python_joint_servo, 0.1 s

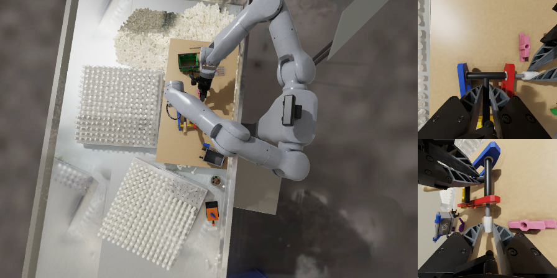R joints 32 -37 -60 -104 147 33 11, 405 -97 113, 12 73 -68, 14 -69 -71, 15. L joints 156 104 -124 -48 -84 44 -62, 490 -51 124, -2 -1 -100, -98 -21 2, 12. Camera 334 175 1167, 1 -7 -100, -99 -10 0
right.servo_j([0.566, -0.641, -1.048, -1.823, 2.570, 0.571, 0.199])
right.gripper.move(0.015)
left.servo_j([2.730, 1.810, -2.156, -0.845, -1.473, 0.770, -1.074])
left.gripper.move(0.012)

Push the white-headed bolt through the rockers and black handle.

right.servo_j([0.556, -0.656, -1.040, -1.804, 2.577, 0.571, 0.202])
right.gripper.move(0.000)
left.servo_j([2.730, 1.810, -2.156, -0.844, -1.473, 0.770, -1.074])
left.gripper.move(0.000)
